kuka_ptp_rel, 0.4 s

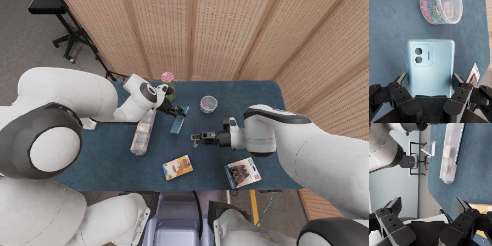R joints 2 2 0 -153 79 101 -112, 341 -14 205, -11 96 -26, 8 -25 -97, 85. L joints 29 21 -35 -131 -47 136 5, 496 83 110, -7 -67 -74, -24 -71 66, 71. Camera 149 0 854, 38 6 -92, 15 -99 -1

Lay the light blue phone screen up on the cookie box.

R: GRIP(85.0)
L: PTP_REL {A1 7.77, A2 -4.55, A3 0.01, A4 -6.41, A5 -12.75, A6 -14.47, A7 8.31}
L: GRIP(31.2)
